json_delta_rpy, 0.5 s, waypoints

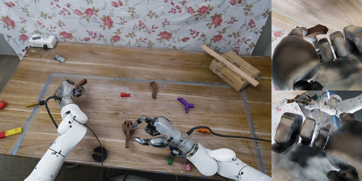R 375 -12 179, -25 97 4, -87 -21 -44, 30, tips 31 -139 245, 30 -178 244, 29 -143 144, 51 -138 138, 63 -148 117. L 660 283 67, 64 -26 -72, 39 92 1, 11, tips -38 159 225, -39 180 226, -14 157 133, 6 159 130, 23 168 117. Camera 36 -36 891, 60 4 -80, 6 -100 0

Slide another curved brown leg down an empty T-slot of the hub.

{"right": {"position": {"x": -2.9, "y": -9.8, "z": 15.8}, "rotation": {"roll": 15.1, "pitch": 28.1, "yaw": -7.5}, "grip": 0.34, "thumb": {"thumb_x": 0.3, "thumb_y": -0.9, "thumb_z": -0.4}, "index": {"index_x": 0.2, "index_y": 1.0, "index_z": -0.4}}, "left": {"position": {"x": 0.2, "y": 0.2, "z": 0.3}, "rotation": {"roll": -0.2, "pitch": 0.2, "yaw": 0.1}, "grip": 0.00}}
